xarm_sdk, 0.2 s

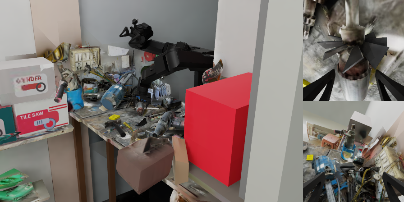R 344 -285 408, 94 3 -33, 14 -94 31, 100. L 406 -11 31, 14 -11 -98, -84 51 -18, 70. Camera 1367 1558 740, -52 -78 -34, -83 55 0
right.set_servo_cartesian([344.1, -285.4, 408.3, 136.7, -62.8, 48.7])
right.set_gripper_position(846)
left.set_servo_cartesian([405.8, -10.9, 30.7, -169.6, -1.4, -121.2])
left.set_gripper_position(594)

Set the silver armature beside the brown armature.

right.set_gripper_position(845)
left.set_servo_cartesian([410.0, -7.1, 29.2, -170.0, -0.4, -120.7])
left.set_gripper_position(238)
